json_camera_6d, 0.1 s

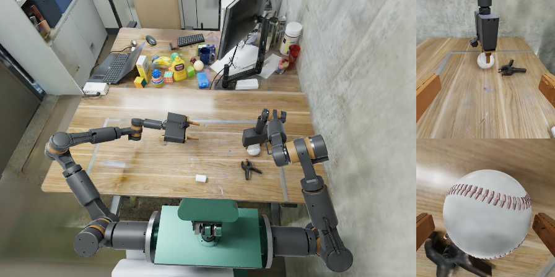R 244 40 1175, 2 52 86, 98 -20 10, 72. L -55 -35 1054, 97 15 19, -3 86 -51, 72. Camera 1099, -2 -51 -86
{"right": {"position": [0.244, 0.040, 1.175], "rotation": [-0.220, -0.834, 0.506, 0.975, -0.196, 0.100], "gripper": 0.072}, "left": {"position": [-0.055, -0.035, 1.054], "rotation": [0.240, -0.485, -0.841, -0.032, 0.862, -0.507], "gripper": 0.072}}

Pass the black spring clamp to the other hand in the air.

{"right": {"position": [0.244, 0.034, 1.166], "rotation": [-0.220, -0.834, 0.506, 0.975, -0.198, 0.098], "gripper": 0.072}, "left": {"position": [-0.055, -0.035, 1.054], "rotation": [0.240, -0.485, -0.841, -0.032, 0.862, -0.506], "gripper": 0.072}}
